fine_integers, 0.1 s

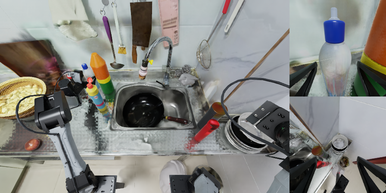R 128 -382 383, 48 -61 -64, -79 -62 0, 97. L 605 372 129, 96 -30 -2, -30 -96 1, 98. Camera 2 -18 695, 60 1 -80, 0 -100 -2
12790,-38213,38317,22885,-11186,10822,9672,60545,37188,12875,20767,-3032,20368,9820

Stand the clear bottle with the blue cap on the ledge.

12793,-38219,38301,22900,-11170,10797,9772,61508,37195,12732,20862,-2885,20383,9820
